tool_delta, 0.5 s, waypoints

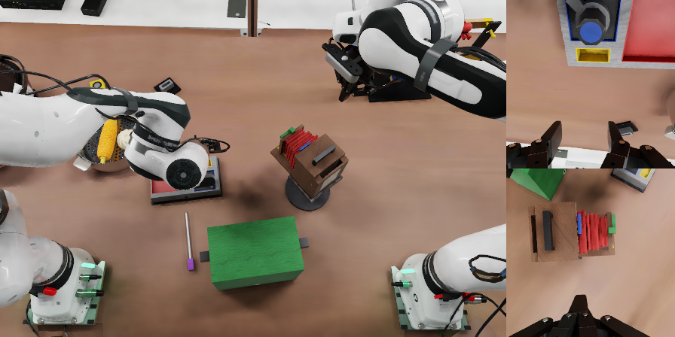R 236 724 535, -8 99 -7, -61 0 79, 0. L -159 927 508, -6 78 62, -99 4 -14, 54. Camera 1105, 1 91 42, 100 -1 0

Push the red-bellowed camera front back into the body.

R500502499499501501499 L464487483507544480446
